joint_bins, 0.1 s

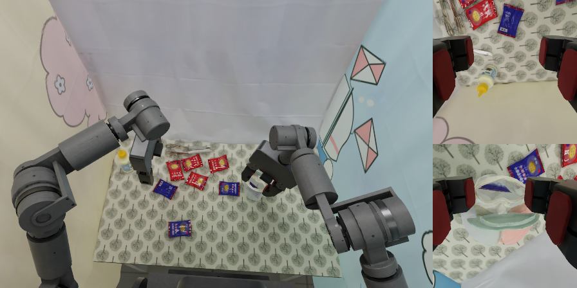R joints 37 115 82 50 -149 -70 38, 477 -131 168, 9 18 -98, 50 84 20, 81. L joints -59 96 -143 65 29 94 45, 485 280 267, 7 12 -99, -99 13 -6, 106. Camera 37 11 1261, 49 3 -87, 6 -100 0

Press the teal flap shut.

128 128 128 128 128 128 128 191 128 128 128 128 128 128 128 255
